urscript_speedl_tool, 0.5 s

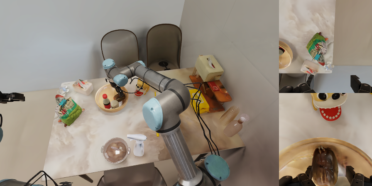R -155 923 733, 11 99 3, 52 -3 -85, 69. L -574 568 413, -8 85 52, -99 1 -16, 73. Camera 1020, 0 78 62, 100 0 0

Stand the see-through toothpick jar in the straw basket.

speedl(in_tool([0.156, 0.084, -0.092, -0.17, 0.64, 0.28]), a=5) # right
rq_move(57) # right
speedl(in_tool([0.000, 0.000, 0.000, 0.00, 0.00, 0.00]), a=5) # left
rq_move(42) # left
